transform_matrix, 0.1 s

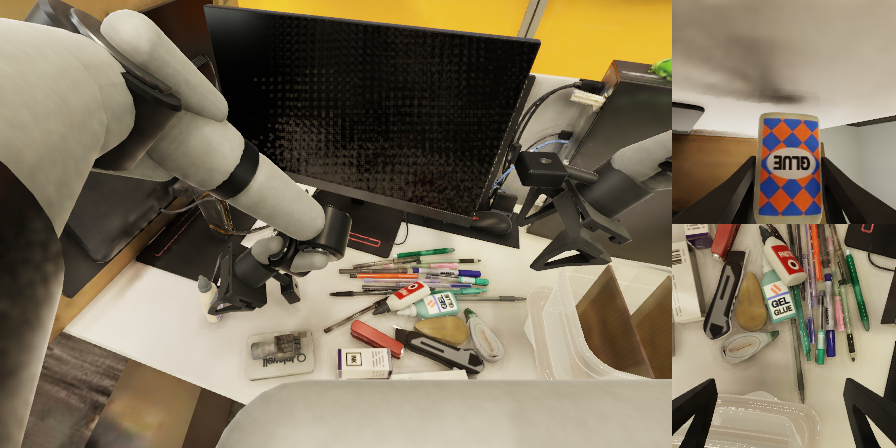R 363 -212 192, 5 43 -90, 99 -12 0, 78. L 359 261 46, -15 73 -67, -98 -20 -1, 41. Base. Camera 61 60 538, 69 0 -72, 0 -100 0
right matrix: 0.111 0.992 0.054 0.363 0.896 -0.123 0.427 -0.212 0.431 0.001 -0.902 0.192; gripper: 0.078
left matrix: 0.139 -0.979 -0.146 0.359 -0.653 -0.201 0.730 0.261 -0.744 -0.006 -0.668 0.046; gripper: 0.041
base: 0.000 0.000 0.000

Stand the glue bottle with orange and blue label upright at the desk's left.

right matrix: 0.111 0.992 0.056 0.363 0.895 -0.124 0.429 -0.212 0.432 0.002 -0.902 0.192
left matrix: 0.133 -0.981 -0.144 0.358 -0.654 -0.196 0.730 0.262 -0.745 -0.002 -0.668 0.038; gripper: 0.034
